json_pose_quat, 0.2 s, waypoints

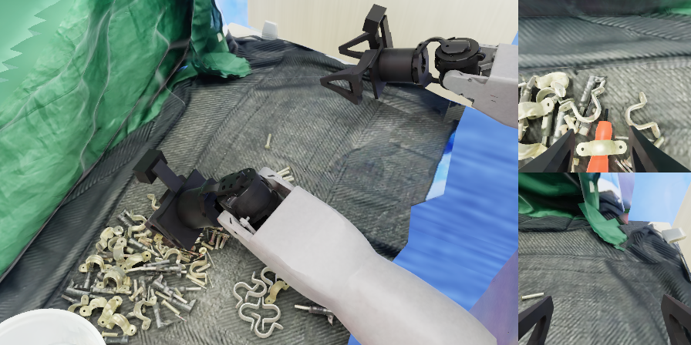R 454 -258 123, 94 -3 -34, -2 -100 3, 89. L 608 113 46, 77 0 -64, 0 -100 1, 43. Camera 282 434 684, 27 -57 -78, -91 -43 0
{"right": {"position": [0.454, -0.258, 0.123], "rotation": [0.018, 0.819, 0.002, 0.574], "gripper": 0.089}, "left": {"position": [0.608, 0.113, 0.046], "rotation": [0.002, 0.905, 0.003, 0.426], "gripper": 0.043}}

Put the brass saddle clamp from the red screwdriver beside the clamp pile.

{"right": {"position": [0.455, -0.260, 0.125], "rotation": [0.018, 0.818, 0.002, 0.574]}, "left": {"position": [0.606, 0.113, 0.031], "rotation": [0.004, 0.906, -0.001, 0.424], "gripper": 0.035}}
